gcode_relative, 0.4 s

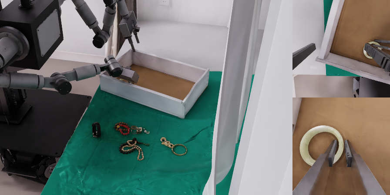R 404 241 25, 18 58 -79, 96 -28 0, 16. L 393 401 165, 30 0 -95, 1 -100 1, 92. Camera 880 -1479 1275, -18 78 -61, 98 22 0

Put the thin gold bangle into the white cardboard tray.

T1 G91 G1 X0.2 Y0.4 Z1.6 A0.2 B-0.1 C0.1 S31.1
